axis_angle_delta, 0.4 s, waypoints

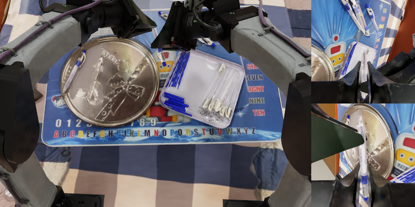R 402 25 116, 27 75 -61, 13 -65 -75, 12. L 452 47 123, 48 -64 -60, 18 -60 78, 10. Camera 53 8 733, 30 3 -95, 4 -100 -2

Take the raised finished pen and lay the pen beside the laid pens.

right position: 0.3 0.0 0.0; rotation: -0.19 -0.98 -0.04 1.4; gripper: 0.7
left position: -0.1 -0.1 0.0; rotation: 0.48 0.15 -0.87 1.0; gripper: 2.1
